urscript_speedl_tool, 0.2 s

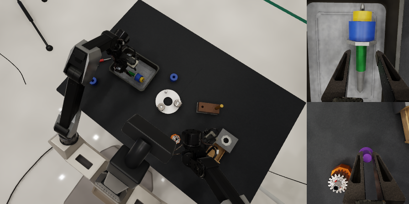R 201 743 -16, 38 87 32, 60 4 -80, 14. L -113 785 346, 44 85 -29, -57 1 -82, 33. Camera 855, 0 98 22, 100 0 0

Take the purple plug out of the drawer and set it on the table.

speedl(in_tool([-0.101, -0.242, -0.060, 0.49, 0.00, -0.88]), a=5) # right
rq_move(255) # right
speedl(in_tool([0.000, 0.000, 0.000, 0.00, 0.00, 0.00]), a=5) # left
rq_move(167) # left
